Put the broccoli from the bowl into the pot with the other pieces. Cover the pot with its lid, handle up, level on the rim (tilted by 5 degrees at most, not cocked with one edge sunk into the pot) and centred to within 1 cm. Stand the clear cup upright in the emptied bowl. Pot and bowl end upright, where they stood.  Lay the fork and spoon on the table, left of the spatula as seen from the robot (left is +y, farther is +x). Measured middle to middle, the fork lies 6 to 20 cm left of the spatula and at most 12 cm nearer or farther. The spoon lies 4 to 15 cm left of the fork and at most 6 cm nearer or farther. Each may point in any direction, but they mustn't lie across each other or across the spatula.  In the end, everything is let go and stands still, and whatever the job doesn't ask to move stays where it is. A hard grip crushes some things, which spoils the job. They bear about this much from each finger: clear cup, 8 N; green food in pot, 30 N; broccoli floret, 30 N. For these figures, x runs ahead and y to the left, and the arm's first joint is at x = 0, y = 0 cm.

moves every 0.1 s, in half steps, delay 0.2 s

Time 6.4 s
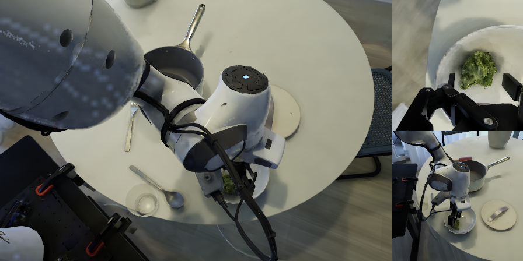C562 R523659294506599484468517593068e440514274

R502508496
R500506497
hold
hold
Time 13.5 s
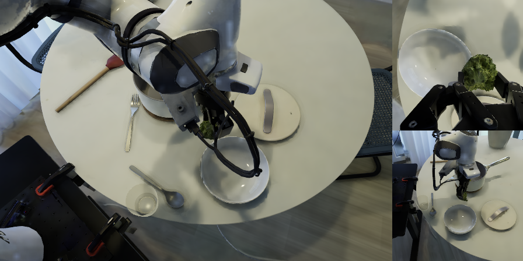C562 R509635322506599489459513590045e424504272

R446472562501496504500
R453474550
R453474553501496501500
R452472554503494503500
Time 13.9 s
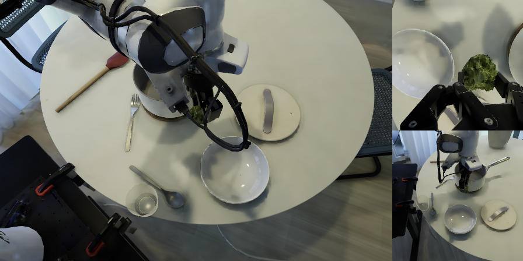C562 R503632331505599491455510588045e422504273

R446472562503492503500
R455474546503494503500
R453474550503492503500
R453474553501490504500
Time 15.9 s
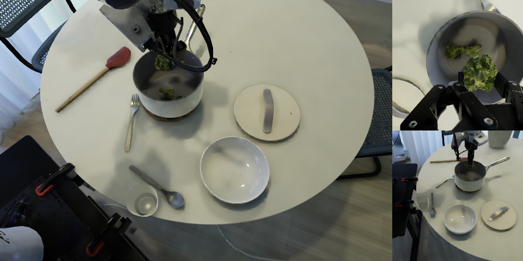C562 R482624365501600501437500577045e418504279

R494496497
R496498496
R496498496
R496498498
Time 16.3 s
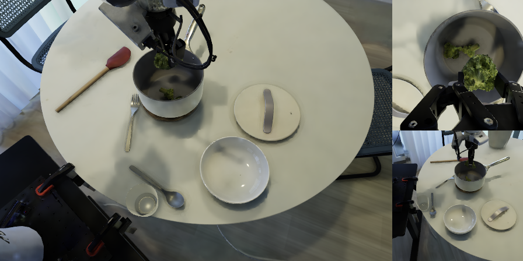C562 R481624366501600501436500577045e418504279

R496498498
hold
hold
hold
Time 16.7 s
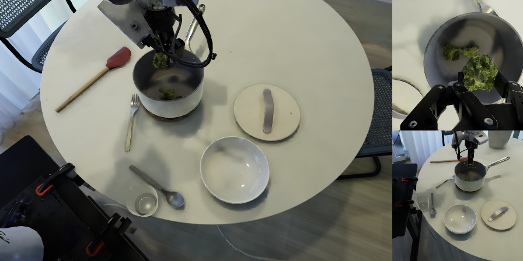C562 R481624365500600500436500577045e418504279

hold
R497510494499498501500
R493522490497494503500
R488540484493484510500
R484556480488476514500
R482564478487468518500
R486568483484464521500
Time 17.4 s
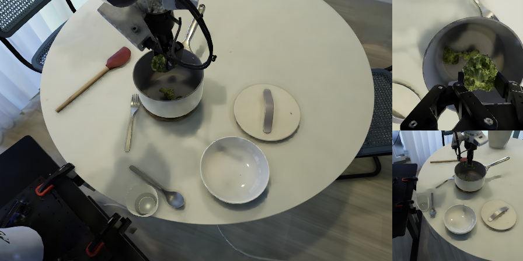C562 R479627364497600497434500575045e419505281

R488568487487466518500
R492568491488470517500
R495570491493478510500
R496570490496484507500
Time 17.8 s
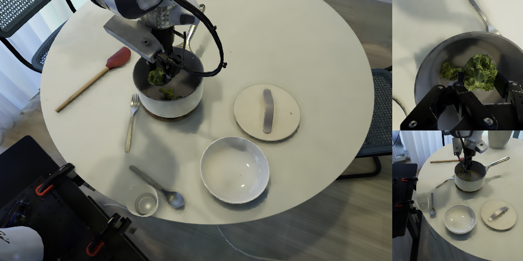C562 R475636361489599488424499564045e423509285

R500552492499488501500
R506548494501492499500
R507542496503492497500
R509542495503494494500
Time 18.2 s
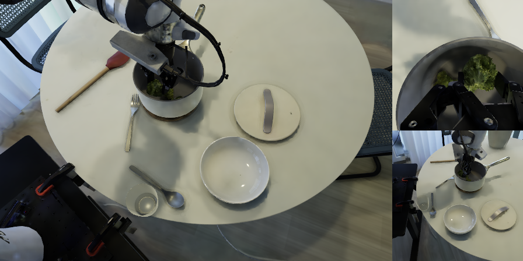C562 R473646359484597484420497560045e428513289

R509534495503494494500
R507532493503494494500
R506528492503494494500
R506526492503494494500
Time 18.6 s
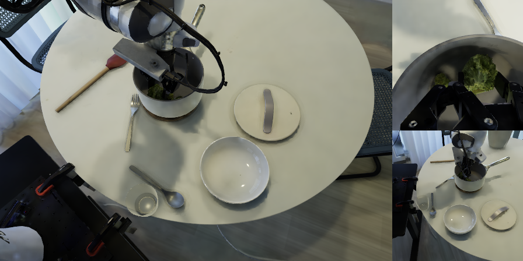C562 R473651359483597484420496560045e429515290

R506526489503494494500
R506522489503494494500
R506520489503494494500
R506522489503494494500
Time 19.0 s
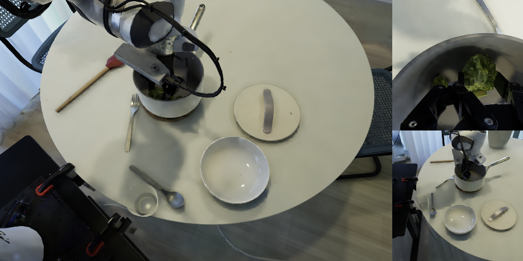C562 R472654359483597484420496560045e430516291

R506520492503494494500
R506516492502494496500
R507514493502494496500
R507512493503494494500
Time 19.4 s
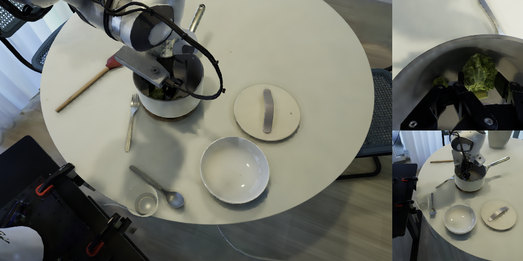C562 R472655358484597484420496560045e431516292

R507510493503494494500
R507510493503496494500
R507508493502496496500
R506506494
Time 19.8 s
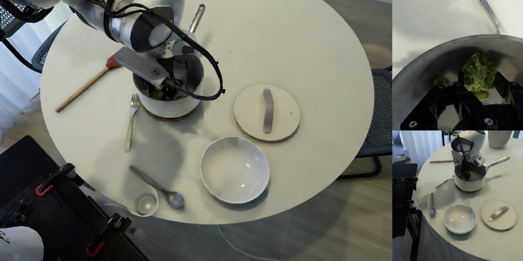C562 R472656358484597484419497559045e431517292

R504502496
R503500497
hold
hold
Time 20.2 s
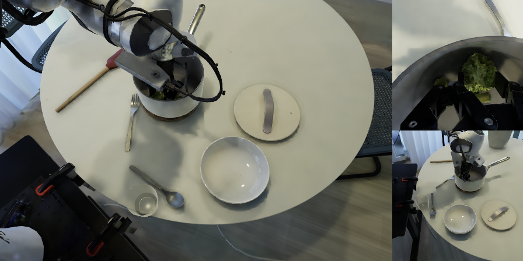C562 R473657358486598484418497558045e431517292

hold
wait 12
R500498500500500500512
R500498500500500500512
R500498500500500500509
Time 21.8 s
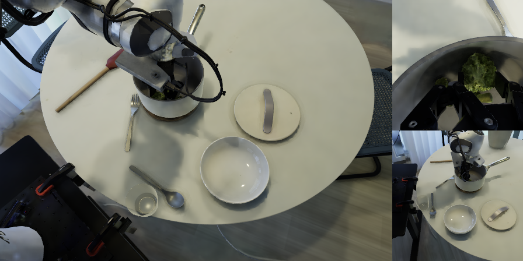C562 R473657357486598485418498558046e431517292

hold
hold
hold
hold
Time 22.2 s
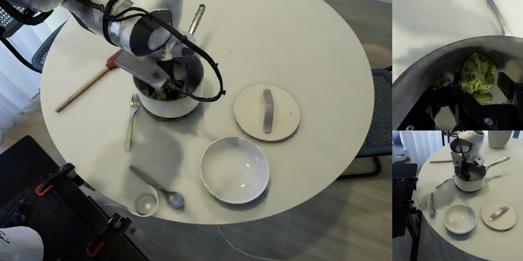C562 R473657358486598485418498558056e431516291

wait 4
R501484501
R503468503
R508432509
R514400514
R534372518501498501500
R549358520503494500500
R568386513504490502500
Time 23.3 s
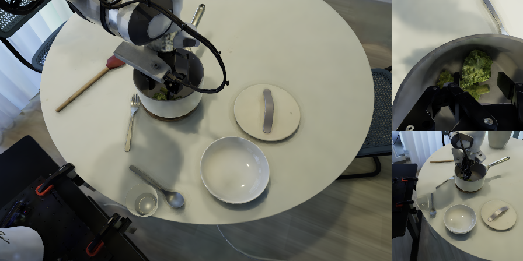C562 R475648358487598484418499557056e428514289

R581420503506490503500
R589454498506488503500
R571482499504492504500
R574498499506488503500
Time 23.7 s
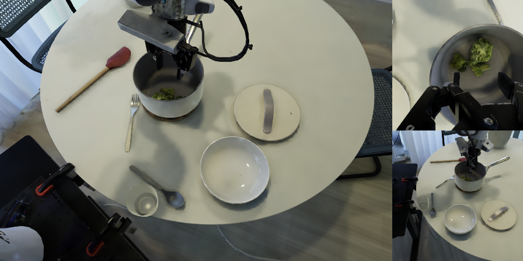C562 R485630360491599486415500553056e425510285

R581510501506484503500
R593516499507480502500
R582518502506484500500
R588524502506484500500
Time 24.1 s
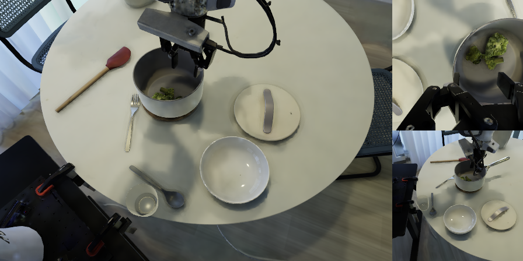C562 R495627358492599488412499547056e428511284

R593528502507480499500
R605532503509478497500
R592532504509482497500
R596534502510482496500
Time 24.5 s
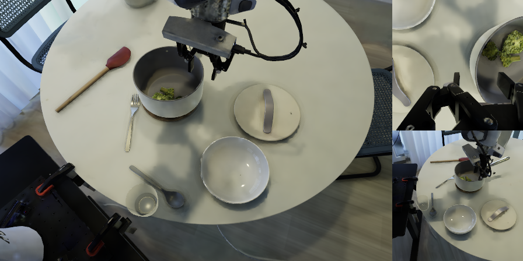C562 R506628356493599490408498539056e433513284

R599536502510480496500
R607536503510478496500
R592532504509482495500
R596534502507484496500
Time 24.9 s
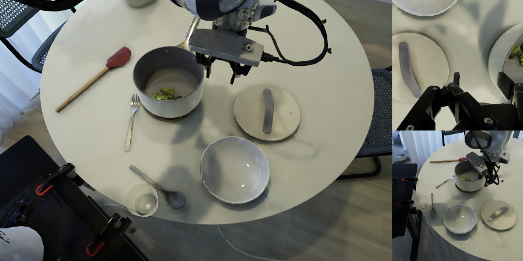C562 R518630354495600493405498530056e438517285

R599536502507484496500
R609538501509484495500
R592536504507486496500
R593538502507488496500
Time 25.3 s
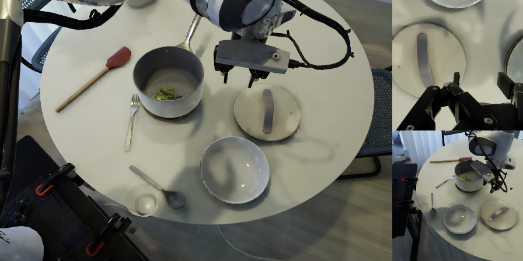C562 R529632352497600496402498522056e444522285

R589538504506490497500
R585536505506492497500
R573534505504494499500
R564534503504496499500
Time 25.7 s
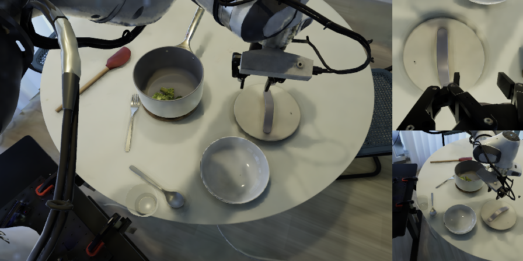C562 R540635350499600498401500516056e449527285

R554532501
R547530503
R542526501
R538526500
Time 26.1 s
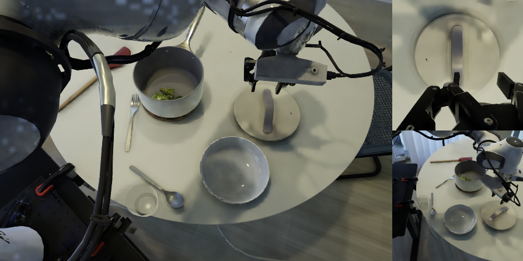C562 R547638350501600500401501514056e453533286

R533524499
R530526499
R527528499
R526530498
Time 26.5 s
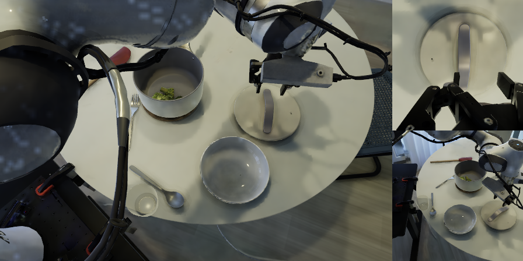C562 R550639350501600500401501514056e455536286

R521526496
R518522496
R517518498
R516516499
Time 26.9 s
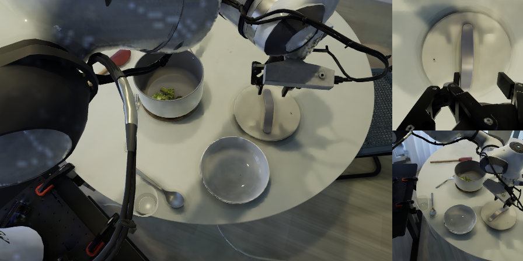C562 R552641350501600500401501514056e456538287

R514516498
R513514499
R508512500
R504506504
